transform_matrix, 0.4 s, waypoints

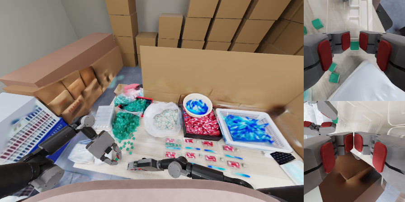R 242 160 23, 6 78 -62, -6 -62 -79, 11. L 288 248 24, -27 -39 -88, -83 56 0, 21. Base. Camera 79 -1 901, 69 -1 -73, -1 -100 1
right matrix: 0.996 -0.059 0.065 0.242 -0.087 -0.615 0.783 0.160 -0.007 -0.786 -0.618 0.023; gripper: 0.011
left matrix: -0.491 -0.830 -0.265 0.288 -0.731 0.558 -0.392 0.248 0.474 0.001 -0.881 0.024; gripper: 0.021
base: 0.000 0.000 0.000

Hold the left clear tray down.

right matrix: 0.996 -0.060 0.065 0.242 -0.088 -0.615 0.783 0.160 -0.007 -0.786 -0.618 0.023
left matrix: -0.491 -0.830 -0.265 0.288 -0.731 0.558 -0.392 0.248 0.474 0.001 -0.881 0.023; gripper: 0.036
